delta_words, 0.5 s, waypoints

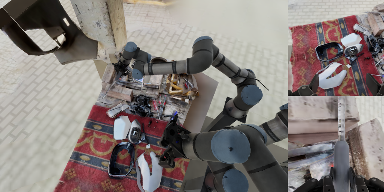R -205 1020 821, -38 92 -4, -86 -33 39, 32. L 67 639 157, -44 87 21, 44 0 90, 88. Camera 1122, 0 85 52, 100 0 0

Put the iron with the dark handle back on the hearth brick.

R down 7 tipaway 0 close 32
